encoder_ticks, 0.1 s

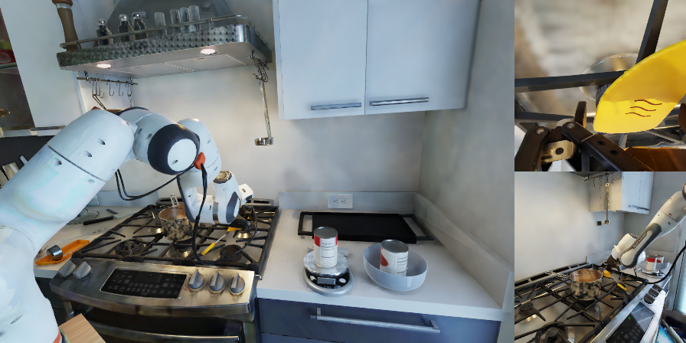R joints -16 48 25 -105 -29 184 3, 746 161 66, 53 30 -80, -39 92 9, 87. Camera -2 -563 566, 75 61 -25, 61 -79 -7
1862,2593,2336,851,1712,4144,2084,87

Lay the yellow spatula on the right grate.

1847,2574,2350,835,1712,4131,2084,88
